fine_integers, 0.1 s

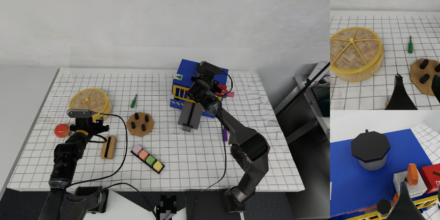R 463 -204 288, 70 -43 -58, -53 -85 -1, 39. L 272 295 257, 83 -2 -56, -2 -100 0, 40. Camera -104 22 910, 55 -2 -84, 0 -100 2
46302,-20444,28824,24903,-7128,12973,3887,27224,29529,25731,27622,-201,14743,3973

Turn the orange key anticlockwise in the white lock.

46299,-20445,28812,24903,-7130,12971,3764,26376,31001,25847,28103,564,14420,4020
